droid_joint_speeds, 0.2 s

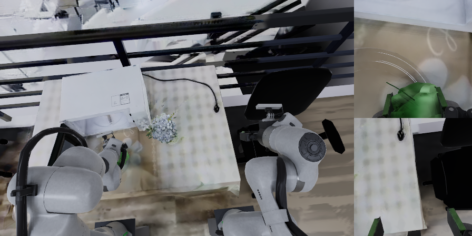R joints -3 -64 -8 -161 -4 125 -6, 343 -367 390, 46 1 -89, 1 -100 0, 87. L joints -18 15 9 -165 -12 211 -18, 452 287 58, 51 5 -86, 31 -94 13, 57. Camera 68 -40 1167, 44 -2 -90, -9 -100 -2

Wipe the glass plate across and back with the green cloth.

[0.00, 0.00, 0.00, 0.00, 0.00, 0.00, 0.00, 0.00, -0.01, 0.00, 0.00, 0.00, -0.01, -0.01, 0.00, 0.80]
